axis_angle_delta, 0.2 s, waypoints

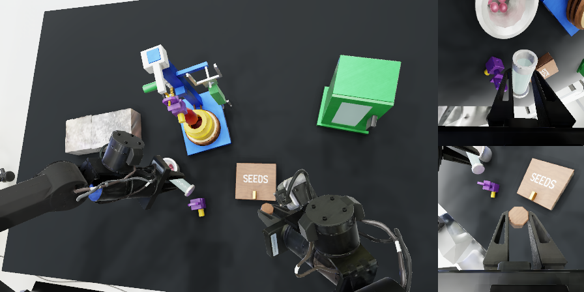R 279 -150 142, 35 64 -68, 42 -76 -50, 22. L 329 54 81, 9 -44 -89, 77 -54 34, 22. Camera 302 -190 703, 17 24 -96, 5 -97 -23

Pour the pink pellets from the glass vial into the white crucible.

right position: -0.1 0.1 -0.1; rotation: -0.20 0.75 0.63 0.6; gripper: 0.0
left position: -2.4 -3.1 2.5; rotation: -0.11 -0.50 -0.86 15.2; gripper: 0.0
